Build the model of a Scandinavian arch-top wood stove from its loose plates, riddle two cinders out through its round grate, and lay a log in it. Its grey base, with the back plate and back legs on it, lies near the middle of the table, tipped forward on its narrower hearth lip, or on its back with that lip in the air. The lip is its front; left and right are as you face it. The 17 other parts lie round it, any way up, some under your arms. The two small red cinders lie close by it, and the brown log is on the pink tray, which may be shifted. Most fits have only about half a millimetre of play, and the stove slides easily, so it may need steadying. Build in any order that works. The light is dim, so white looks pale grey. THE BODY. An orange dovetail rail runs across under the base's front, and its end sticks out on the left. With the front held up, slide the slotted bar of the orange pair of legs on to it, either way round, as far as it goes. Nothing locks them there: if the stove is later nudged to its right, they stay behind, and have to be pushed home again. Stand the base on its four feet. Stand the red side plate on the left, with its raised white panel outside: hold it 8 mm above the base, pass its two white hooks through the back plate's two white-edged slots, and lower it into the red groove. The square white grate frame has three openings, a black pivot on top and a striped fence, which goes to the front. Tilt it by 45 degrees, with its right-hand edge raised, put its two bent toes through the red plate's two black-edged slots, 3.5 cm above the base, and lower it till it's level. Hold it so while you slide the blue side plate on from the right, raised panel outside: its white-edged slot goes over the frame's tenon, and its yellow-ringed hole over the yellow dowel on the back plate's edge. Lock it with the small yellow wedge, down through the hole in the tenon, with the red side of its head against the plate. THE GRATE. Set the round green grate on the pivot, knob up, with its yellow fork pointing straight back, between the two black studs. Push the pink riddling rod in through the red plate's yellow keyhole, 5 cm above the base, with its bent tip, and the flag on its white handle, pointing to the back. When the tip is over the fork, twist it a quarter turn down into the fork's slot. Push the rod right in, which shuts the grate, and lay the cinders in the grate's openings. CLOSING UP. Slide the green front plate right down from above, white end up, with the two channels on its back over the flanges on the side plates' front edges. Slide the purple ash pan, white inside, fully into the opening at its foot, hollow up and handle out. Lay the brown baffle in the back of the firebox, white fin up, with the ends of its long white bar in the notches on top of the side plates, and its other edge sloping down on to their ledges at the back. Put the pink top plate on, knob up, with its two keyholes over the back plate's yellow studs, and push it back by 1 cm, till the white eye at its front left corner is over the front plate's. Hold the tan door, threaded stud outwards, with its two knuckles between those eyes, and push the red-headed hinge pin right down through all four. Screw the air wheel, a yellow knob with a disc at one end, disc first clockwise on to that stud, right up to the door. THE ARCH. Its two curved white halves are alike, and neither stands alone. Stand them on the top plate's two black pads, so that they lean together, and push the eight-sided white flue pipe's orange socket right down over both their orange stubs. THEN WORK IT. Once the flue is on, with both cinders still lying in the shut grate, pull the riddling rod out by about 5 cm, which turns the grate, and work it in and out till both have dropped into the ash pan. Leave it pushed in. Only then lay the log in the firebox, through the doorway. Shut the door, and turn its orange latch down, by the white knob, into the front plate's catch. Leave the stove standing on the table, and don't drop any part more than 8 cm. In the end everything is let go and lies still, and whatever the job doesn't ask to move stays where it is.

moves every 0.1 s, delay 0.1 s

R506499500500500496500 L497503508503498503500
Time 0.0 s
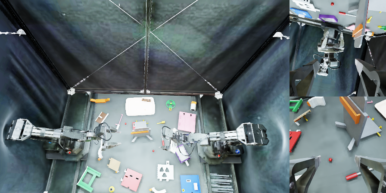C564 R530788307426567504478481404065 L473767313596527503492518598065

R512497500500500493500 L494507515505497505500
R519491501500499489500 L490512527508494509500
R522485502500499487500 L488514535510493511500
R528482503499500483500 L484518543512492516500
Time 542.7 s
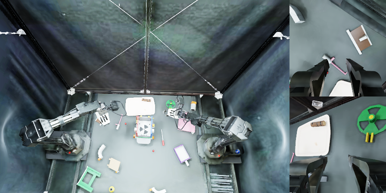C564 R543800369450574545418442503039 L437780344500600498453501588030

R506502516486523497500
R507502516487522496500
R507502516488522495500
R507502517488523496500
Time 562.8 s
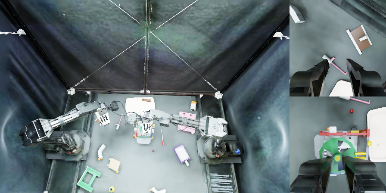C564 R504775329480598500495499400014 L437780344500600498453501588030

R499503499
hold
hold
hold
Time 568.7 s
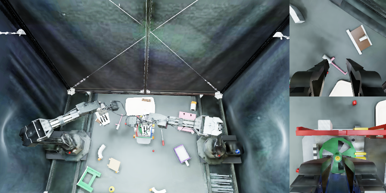C564 R504794331480598500495499400014 L437780344500600498453501588030

R502511499499500499490
R502509499
R502510498
R502510499
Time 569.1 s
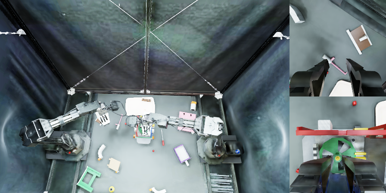C564 R504794331479598500495498400014 L437780344500600498453501588030

R502509499
R502510499
R502509499
R502510499
R502510499
R503511499
R503510499
R502510499
R502510499
R503510499
R502509499
R503510499
R502510499
R502510499
R500507499
R499505499500501499490
R499504499
R500504499
R500503499
R500502498
R500501498
R500500498
R502502498
R504503497499500499490
R504504497
R504503497
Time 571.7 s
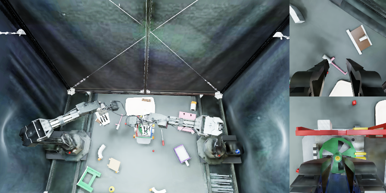C564 R504794331479598500494498400014 L437780344500600498453501588030

R504503498
R504503498
R504503498
R504503498
R504503497
R503503498
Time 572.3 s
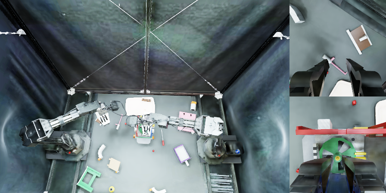C564 R505794331479598500494498400014 L437780344500600498453501588030

R503504498
R503503498
R503504498
R503503498
R502502498
R502503498
R502502498
R502503498
R503504495
R502504493500499498490
R503504494
R503505494
R502507494
R503510495
R503510495
R503511495499499497490
R503511495499499497490
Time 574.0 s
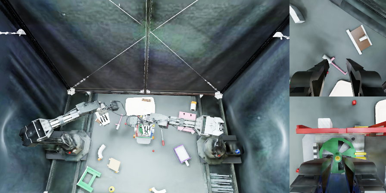C564 R505794330478598500494498400014 L437780344500600498453501588030

R503511495499499497490
R503509497
R503507498499500498490
R504508498
R503507498
R503507498
R503507498
R503507498
R503508497
R503507497
R503507497
R503507497
R503507498
R503508498
R503507498
R503507498
R503507497
R503507498
R503507497
R503507498
R503507497
R503507498
R501503498
R499500499500500499490
R499499498
R498497500
R497495501
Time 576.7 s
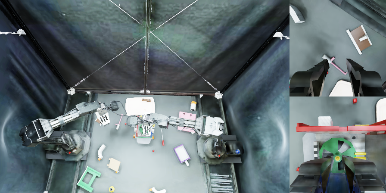C564 R506794330480598499494498400014 L437780344500600498453501588030

R496493500
R495494500
R494494499
R494494499
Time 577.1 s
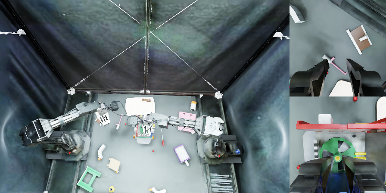C564 R506794330481598499494498400014 L437780344500600498453501588030

R494495500
R495497500
R497499499500500501490
R497498500
R497498499
R498499499
R498499499
R498498500
R498499499
R498499499
hold
R497498500
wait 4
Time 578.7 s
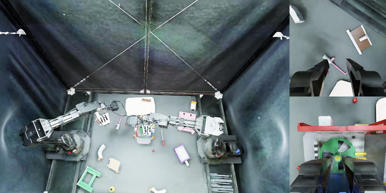C564 R506794330481598499494498400014 L437780344500600498453501588030

hold
R498500500
R495500500
R495501498
R496501496
R498500495
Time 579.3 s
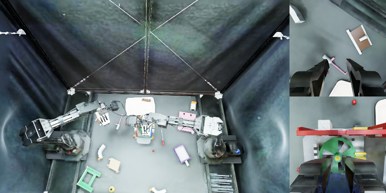C564 R504794330480598499494498400014 L437780344500600498453501588030

R498500495
R501500499
R503500501
R504500500
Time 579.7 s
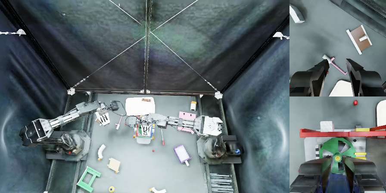C564 R504794330481598499494498400014 L437780344500600498453501588030

R503500501
R504500500
R504500501
R503500501
R503500501
R504500500
R503500501
R504500500
R504500500
R504500501
R503500501
R503500501
R504500501
R503500501
R504500500
R504500501
R504500501
R504500501
R504500501
R503500501
R503499500
R502498500
R501498501
R501498501
R501498500
R501498501
R501498500
R502498501
R502498501
R502498501
R503499502
R503500501
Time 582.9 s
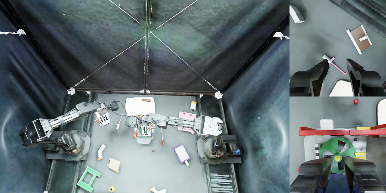C564 R504794330481598499494498400014 L437780344500600498453501588030

R504501501
R503502502
R504503502
R504503501
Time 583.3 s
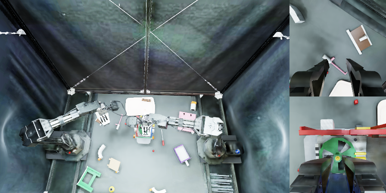C564 R504794330480598499494498400014 L437780344500600498453501588030

R504505501
R504506501
R503507502
R504507502
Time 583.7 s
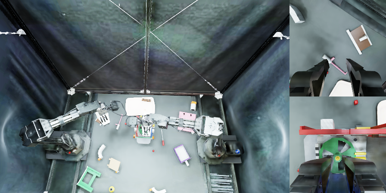C564 R504794330479598499494498400014 L437780344500600498453501588030

R504508501
R504509502
R504508501
R504508501
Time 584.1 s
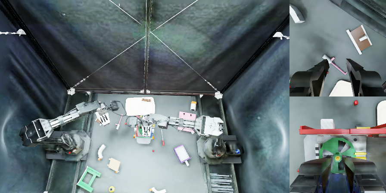C564 R504794330479598499494498400014 L437780344500600498453501588030

R504509501
R503507502
R503507502
R504508501
R504508501
R504509501
R504508502
R504508502
R504509502
R504508502
R504507501
R504506501
R504505501
R504505502
R503504502
R503503502
R503502502
R503501501
R503501502
R502501503
R502501503
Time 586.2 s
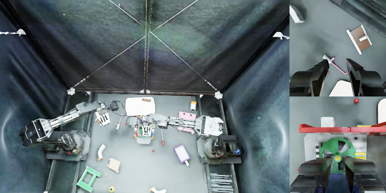C564 R505795330480598499495498400014 L437780344500600498453501588030

R501501502
R501501502
R501501502
R501501502
R502501503
R501501502
R501501502
hold
R501501502
R501501501
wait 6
R500502500
R500502500
R499502500
R500502500
R499502500
R499502501
R499503500
R499502500
hold
hold
hold
hold
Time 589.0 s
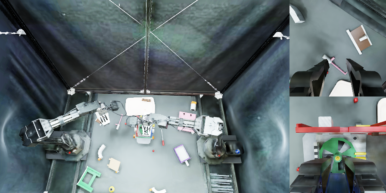C564 R505795330481598499494498400014 L437780344500600498453501588030

hold
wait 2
R499502501
R499503500
R499504500
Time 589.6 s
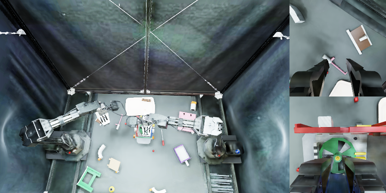C564 R505796330481598499494498400014 L437780344500600498453501588030

R500504500
R500504500
R500503500
R501503500
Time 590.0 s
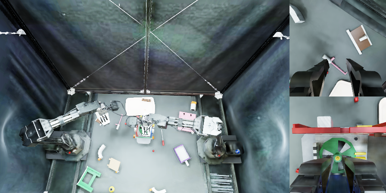C564 R505797330481598499494498400014 L437780344500600498453501588030

R501503500
R501503500
R500502501
R501503500
R500502500
R500502500
R500502500
R500502500
R500502500
R500502500
R499499500
R496495501500500501490
R497497501
R497497501
R499499501
R500500500
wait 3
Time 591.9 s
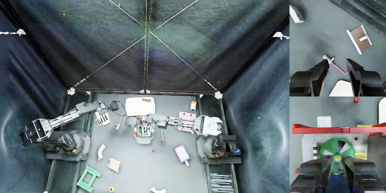C564 R505797330481598499494498400014 L437780344500600498453501588030

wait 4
R500500500500500500517
R500500500500500500517
R500500500500500500514
hold
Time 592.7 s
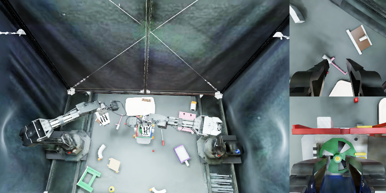C564 R505797330480598499494498400030 L437780344500600498453501588030

hold
hold
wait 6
R502494500 L501501500500498496511
R503488500 L502502499499497493511
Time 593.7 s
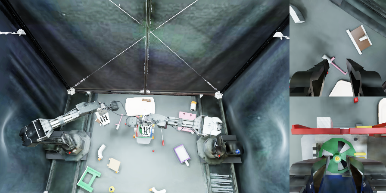C564 R505797330481598499494498400031 L437780344500600498453502588033

R504480500 L502504498499494488506
R503471500 L503506498499492485500
R502459501 L504508497500489482500
R502452502501500504500 L505509497500487480500
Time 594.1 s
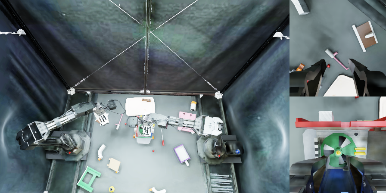C564 R507794330484599498495497400031 L439781344515599498447510584041

R507446502501501504500 L506510496500486478500
R511444503501501503500 L506511496500486478500
R529457505500506501500 L507511496501485478500
R546472507500511499500 L507512496501484479500
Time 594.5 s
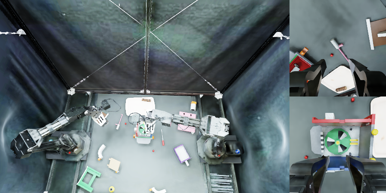C564 R512778330484599498493497400031 L442785342543590505437527573041

R562485509499515497500 L507512496501484479500
R569490509499516497500 L507513496502484479500
R573494508499516496500 L507515496502483480500
R575496508499517495500 L508517495501483481500
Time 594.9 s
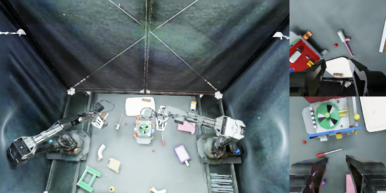C564 R535775334489599500474497403031 L445789341563575519432542559041

R574498507499517495500 L511521492501484483500
R573499507498517495500 L511525491501483485500
R559501506499514496500 L511529490504484494500
R545503504499512496500 L510531490507486501500
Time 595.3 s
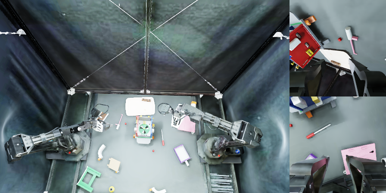C564 R559774337494600500455498411031 L450795339571561535431555547041

R535506502499508497500 L506531491511487510500
R531509502499506497500 L504529493516488515500
R522512502499504498500 L504522496520489516500
R513514501 L505516497521490515500
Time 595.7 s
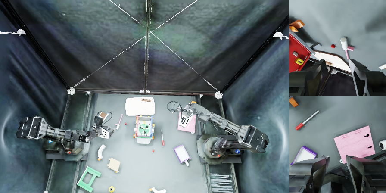C564 R570776338498600499448498415031 L452805336556563554417537542041

R505510500 L505513497522491515500
R502505500 L505511497522490514500
R501502499 L504508498519491511500
L502507498516492509500
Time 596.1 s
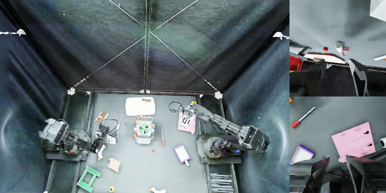C564 R571779338498600499447498415031 L453808336540556573409515538041

L501505498513494507500
L501504498511495506500
L501502499508496504500
L501502499506497503500
